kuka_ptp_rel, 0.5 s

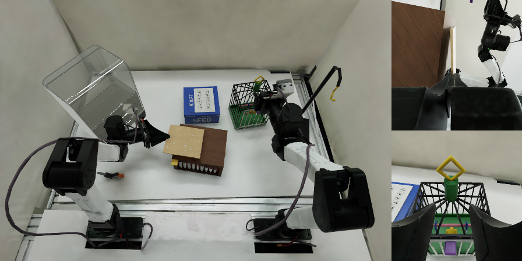R joints 5 85 41 44 -5 0, 454 -246 236, 98 18 1, 18 -98 1, 48. L joints -2 103 34 49 67 -79, 319 127 142, 34 -93 -13, 17 -8 98, 2. Camera -80 2 882, 50 1 -87, 1 -100 -1

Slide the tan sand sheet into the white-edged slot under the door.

R: PTP_REL {A1 0.04, A2 0.03, A3 0.04, A4 -0.31, A5 -0.16, A6 0.35}
R: GRIP(48.3)
L: PTP_REL {A1 0.00, A2 -1.24, A3 0.16, A4 -1.04, A5 0.03, A6 -0.06}
L: GRIP(0.0)
